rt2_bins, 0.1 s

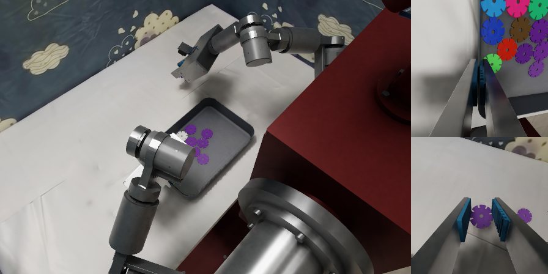R 506 -129 71, 61 20 -77, 31 -95 1, 28. L 293 126 30, 9 -17 -98, 0 -99 17, 2. Camera 18 290 761, 35 -38 -86, -74 -68 0

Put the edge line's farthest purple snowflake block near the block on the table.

0 134 125 119 128 128 128 172 128 128 128 128 128 128 255
